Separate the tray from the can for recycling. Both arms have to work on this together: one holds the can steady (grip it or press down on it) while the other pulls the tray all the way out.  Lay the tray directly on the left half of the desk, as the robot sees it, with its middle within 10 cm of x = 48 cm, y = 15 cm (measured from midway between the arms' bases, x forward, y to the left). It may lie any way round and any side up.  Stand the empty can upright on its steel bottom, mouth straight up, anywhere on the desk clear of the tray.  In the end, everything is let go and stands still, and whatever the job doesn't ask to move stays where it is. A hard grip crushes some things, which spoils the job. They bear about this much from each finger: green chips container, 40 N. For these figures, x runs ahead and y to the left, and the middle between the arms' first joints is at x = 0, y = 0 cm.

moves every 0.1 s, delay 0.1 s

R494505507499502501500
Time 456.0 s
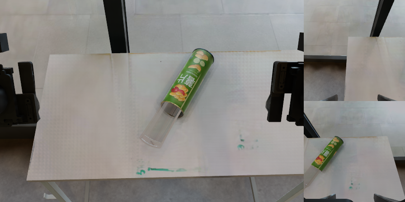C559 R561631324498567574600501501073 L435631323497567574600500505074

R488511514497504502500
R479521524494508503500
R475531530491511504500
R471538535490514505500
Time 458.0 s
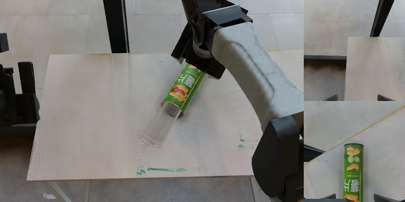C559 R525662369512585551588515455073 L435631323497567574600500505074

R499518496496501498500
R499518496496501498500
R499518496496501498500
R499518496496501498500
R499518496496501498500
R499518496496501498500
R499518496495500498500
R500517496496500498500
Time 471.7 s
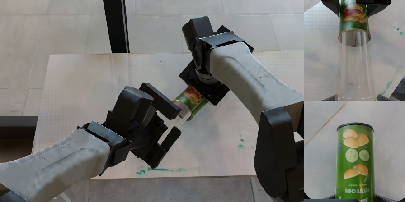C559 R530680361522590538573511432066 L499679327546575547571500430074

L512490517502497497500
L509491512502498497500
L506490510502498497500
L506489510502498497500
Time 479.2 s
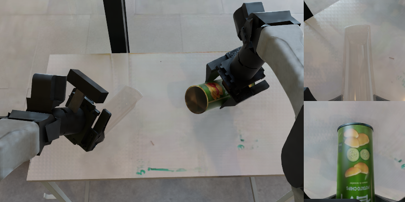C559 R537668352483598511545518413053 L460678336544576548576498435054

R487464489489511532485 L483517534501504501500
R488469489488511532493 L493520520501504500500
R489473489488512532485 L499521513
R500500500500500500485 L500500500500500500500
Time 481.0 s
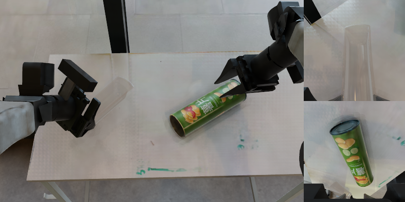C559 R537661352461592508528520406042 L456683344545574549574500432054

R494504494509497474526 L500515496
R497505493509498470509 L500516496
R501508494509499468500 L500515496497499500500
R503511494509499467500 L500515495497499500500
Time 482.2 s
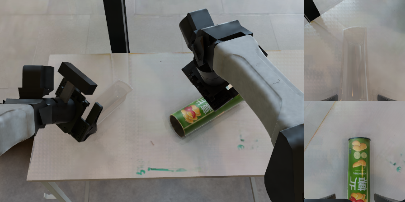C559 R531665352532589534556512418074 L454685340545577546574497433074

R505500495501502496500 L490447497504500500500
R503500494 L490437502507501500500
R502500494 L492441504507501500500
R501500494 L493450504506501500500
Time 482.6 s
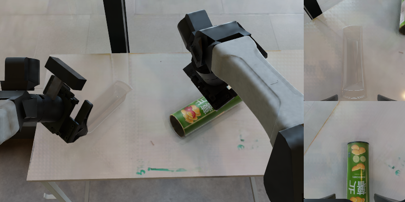C559 R532665352534587535555511417074 L451670337544577546575497434074

R501500493 L496469504505501500500
R501500493 L498483504503501500500
R500500493 L500490504
R500500493 L500491504
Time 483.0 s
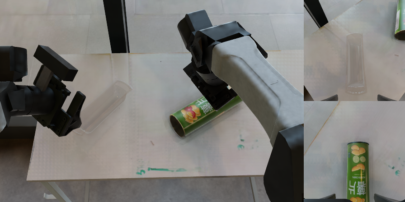C559 R532665352534587535555511417074 L450665336544576548575498434074

R500500493 L500491505
R500500493 L500491505
R500500493 L500491505
R501500494 L500491505
R501499496 L500491505
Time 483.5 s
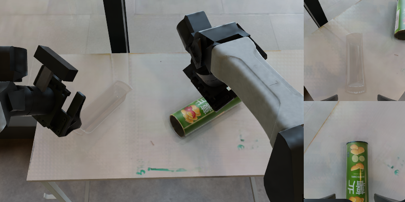C559 R532666351535587534555511417074 L450664336545576547575498434074

R501499498 L500492505
L500495503
L500498501
hold
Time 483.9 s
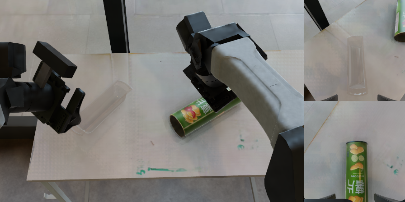C559 R532665351535587535555511417074 L450662338545575549574499433074

R501500498
hold
hold
hold
hold
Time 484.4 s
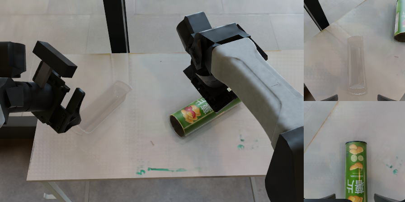C559 R532665351535587535555511417074 L450662338545575549574499433074

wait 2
R499510500
R499519499
R498530501
R497535501
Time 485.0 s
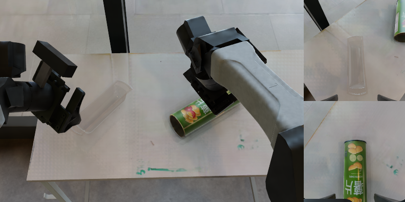C559 R532669350535587534555511417074 L450662338545575549574499433074

R497538502
R497543502
R497542502
R498542501497500499500
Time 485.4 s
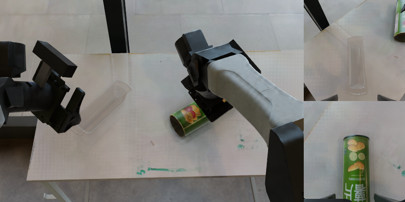C559 R531676351534586537555514417074 L450662338545575549574499433074

R499540500496500498500
R500537498495500498500
R500530499496500498500
R499525499496500498500
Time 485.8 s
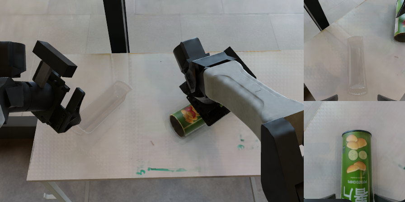C559 R531683352534586537555514417074 L450662338545575549574499433074

R500522499496500499500
R500522499496500499500
R500521499496500499500
R500521499496500499500
R500521499496500499500
R500521499497500499500
R500521499497500499500
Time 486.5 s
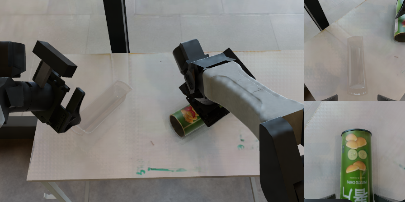C559 R531683352534586537555514417074 L450662338545575549574499433074

R500518499497500499500
R500514499
R500513499
R499513499
R499513499
R500513500
R500513499
R500513499
R499513499
R500513499
R500513500
R500516499
R499518499
R500519499
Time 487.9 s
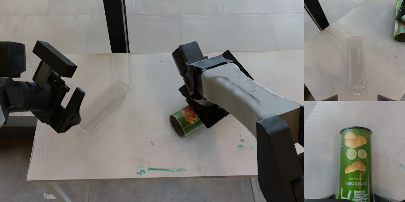C559 R531685352535586537555513417074 L450662338545575549574499433074

R500520498497500499500
R500519498497499499500
R500517498
R500515498
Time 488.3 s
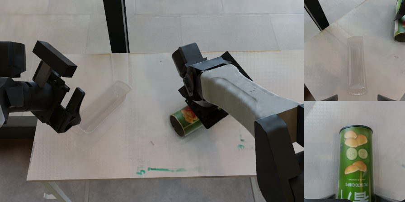C559 R531687352535586537555513417074 L450662338545575549574499433074

R500514498497500499500
R500514498
R500514498
R500514498
R500513498
R500513498
R500513498
R500513498
R500513498
R500513498
R500513498
R500511499
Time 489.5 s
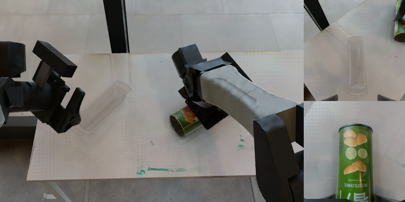C559 R531689351535587535555512417074 L450662338545575549574499433074

R500507500
R499502501
R499499502
R499499502
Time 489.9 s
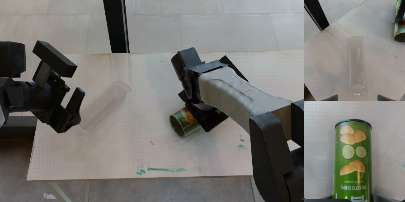C559 R531690351536587534555510417074 L450662338545575549574499433074

R499499502
R499499502
R499499502
R499499502
R499499502
hold
R499499502
R499498501501499500492
R499496501501499500492
R499492500500500500484
R500487500500500500492
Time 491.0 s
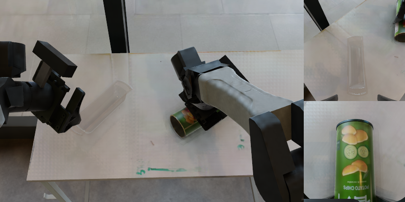C559 R531690351535587534555511417067 L450662338545575549574499433074

R499479501500499500484
R498471504502499501492
R497466506503499502492
R497464506504500502492
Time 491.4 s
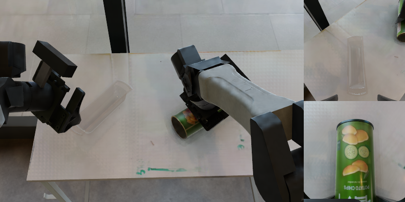C559 R531688350537588531555507417066 L450662338545575549574499433074

R496465507504500502490
R496466508505499502490
R496469508506499503490
R497474506505499502490
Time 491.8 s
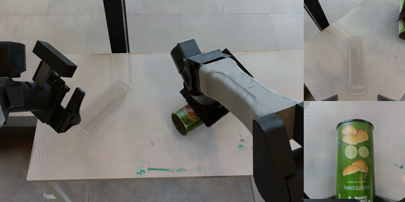C559 R531685350537588531555506417066 L450662338545575549574499433074

R497475504505500502490
R498475505505500502490
R497475505505499502490
R497475505505499502490
R497475505505499502490
R497475505505500502490
R497475505505499502490
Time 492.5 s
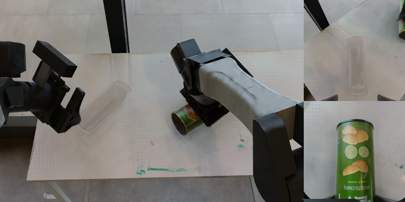C559 R531685350537588530555506417066 L450662338545575549574499433074

R497476506505500502490
R497479505505500502490
R497480505505499502490
R498481504504499502490
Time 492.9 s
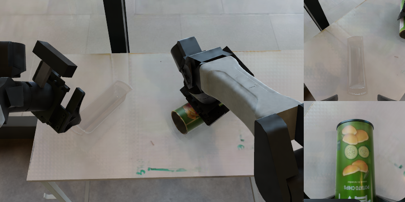C559 R531683350537588531555506417066 L450662338545575549574499433074

R498481504504500502490
R498482504504500502490
R498482504504500502490
R498482504504500502490
R498482504504500502490
R498482504504499502490
R498482504504499502490
R498482504504500502490
R498482504504500502490
R498482504504500502490
R498476503503501505490
R499471502501502509490
R500462502500504516490
R500455503499506522490
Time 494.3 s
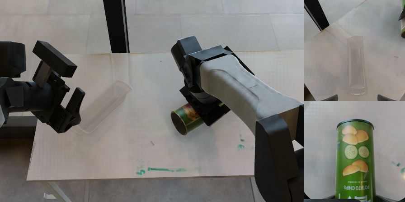C559 R530681348533590528555506416066 L450662338545575549574499433074

R504452504497508527490
R503453503496509530490
R499457501495509532490
R495460498494509533490
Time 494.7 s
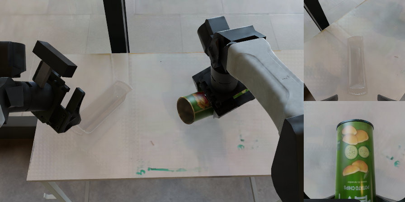C559 R534671348513598518543511410066 L450662338545575549574499433074

R493461498494508534490
R493461498494508534490
R494462499494509534490
R494465499493509534490
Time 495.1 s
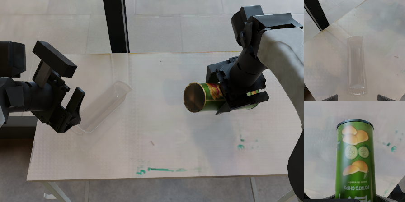C559 R534665347487599510531513406066 L450662338545575549574499433074

R494469499493509534490
R494472499492509534490
R494478499491509534490
R495483498489508534490
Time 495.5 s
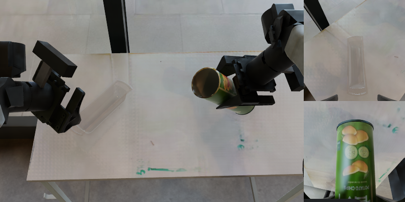C559 R534655347455589507515515402066 L450662338545575549574499433074

R495490497487508534490
R496497496485508534490
R496501495485508534490
R497502496485509534490
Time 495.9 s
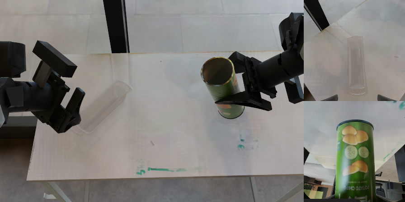C559 R533652347433574504505510401066 L450662338545575549574499433074

R498503498487508530490
R499504500489508527490
R500509500492506519490
R502515500493505513490
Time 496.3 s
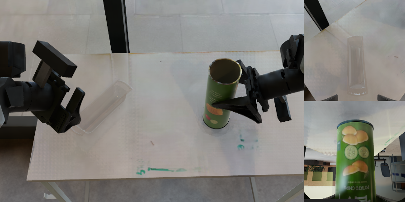C559 R531654346415552503497500400066 L450662338545575549574499433074

R503518500495503508490
R504519499495503506490
R505519499495503504490
R505518498495502503490
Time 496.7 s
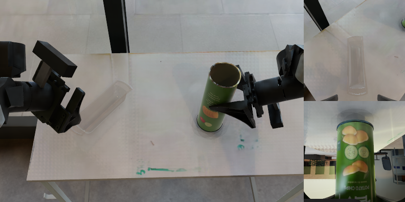C559 R531658346413548504496499400066 L450662338545575549574499433074

R505517499495502503490
R505517499496502503490
R505516498497502503490
R505516498496502503490
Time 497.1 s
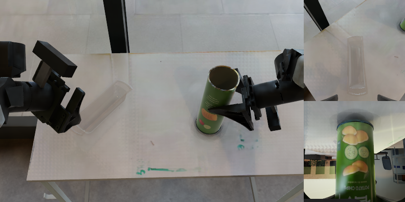C559 R531661346412548503496499400066 L450662338545575549574499433074

R505513498496502503490
R505511498496502502490
R505509497496502502490
R505509497496502502490
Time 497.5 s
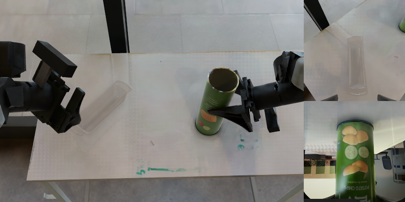C559 R531662346412548503495499400066 L450662338545575549574499433074

R505509497496502502490
R505509497496502502490
R505509497496502502490
R505509497496502502490
R505509497496502501490
R505509497496502501490
R504509497496501500490
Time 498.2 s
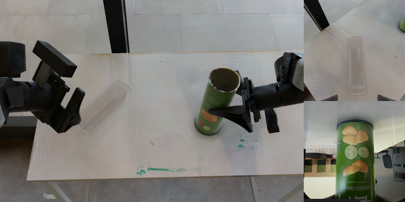C559 R531662347411546504494499400066 L450662338545575548574499433074

R503509497496501500490
R503510497496501500490
R503506497497501500514
R503503498498501500510
R503503498498501500508
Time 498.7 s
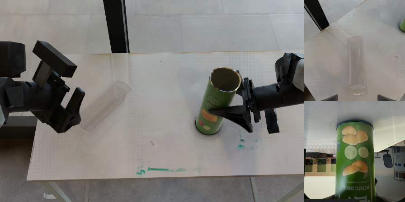C559 R531662346411545504494498400071 L450662338545575548574499433074

R503503498
R510502498495503500500
R518501497492505501500
R531500498491508501500
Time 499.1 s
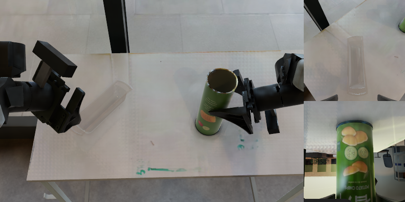C559 R532662346411545504494497400075 L450662338545575548574499433074

R539500499490511502500
R547495505495512501500
R550490509498513500500
R545487511502511499500
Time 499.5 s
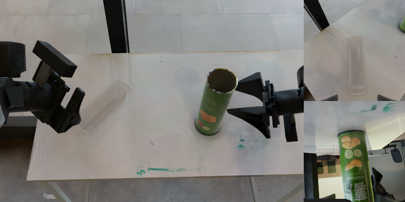C559 R545661346411544511482487402075 L450662338545575548574499433074

R539484513504509499500
R523486510504505499500
R511491506503502499500
R504495502
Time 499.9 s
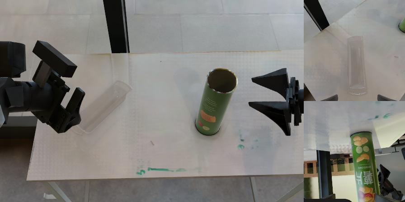C559 R556658349413545520472489405075 L450662338545575548574499433074

R502496502
R502496502
R502496502
R502496502
R502496502
R502496502
R502496502
R502498501
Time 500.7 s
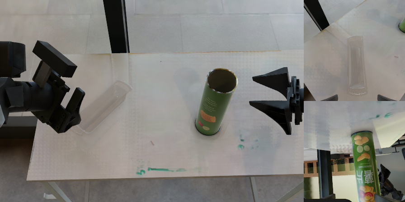C559 R556657350413545521472490404075 L450662338545575548574499433074

R502499500
hold
hold
hold
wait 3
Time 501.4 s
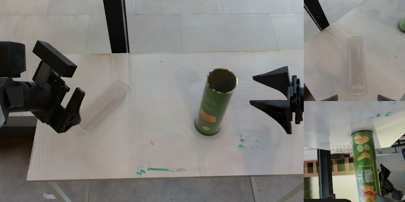C559 R556657350413545521472490404075 L450662338545575548574499433074

hold
hold
hold
hold
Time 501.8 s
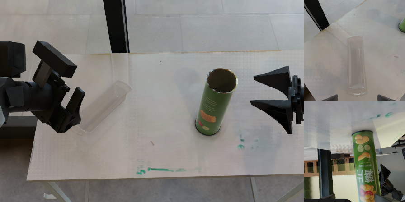C559 R557657350413545521472490404075 L450662338545575548574499433074

hold
hold
hold
hold
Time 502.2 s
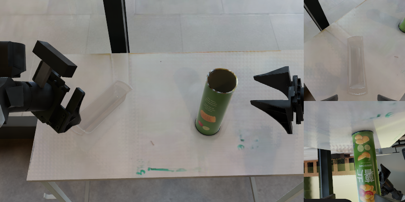C559 R557657350413545521472490404075 L450662338545575548574499433074

hold
hold
hold
hold
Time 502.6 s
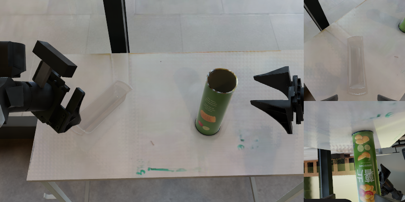C559 R557657350413545521472490404075 L450662338545575548574499433074

hold
hold
hold
hold
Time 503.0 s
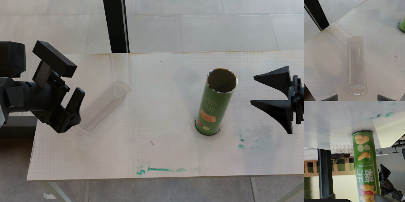C559 R557657350413545521472490404075 L450662338545575548574499433074

done
